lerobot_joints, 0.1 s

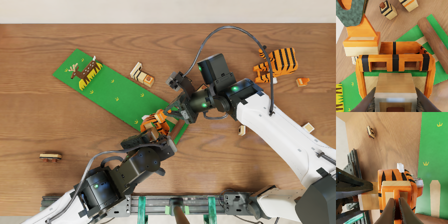R joints 29 92 67 -35 -50 -10, 265 31 204, -7 82 -57, 76 -33 -56, 5. L joints -59 47 30 -27 -28 23, 201 82 170, 74 -27 -62, -67 -45 -59, 31. Camera 65 33 784, 33 -1 -95, -1 -100 0
{"right_j1.pos": 29.2, "right_j2.pos": 92.5, "right_j3.pos": 66.7, "right_j4.pos": -35.0, "right_j5.pos": -50.2, "right_j6.pos": -10.1, "right_grip.pos": 6, "left_j1.pos": -58.9, "left_j2.pos": 47.1, "left_j3.pos": 29.8, "left_j4.pos": -27.2, "left_j5.pos": -28.3, "left_j6.pos": 23.5, "left_grip.pos": 34}

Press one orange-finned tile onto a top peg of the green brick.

{"right_j1.pos": 29.2, "right_j2.pos": 93.7, "right_j3.pos": 67.5, "right_j4.pos": -34.9, "right_j5.pos": -50.2, "right_j6.pos": -9.9, "right_grip.pos": 0, "left_j1.pos": -58.2, "left_j2.pos": 47.1, "left_j3.pos": 29.2, "left_j4.pos": -26.8, "left_j5.pos": -30.4, "left_j6.pos": 23.5, "left_grip.pos": 0}
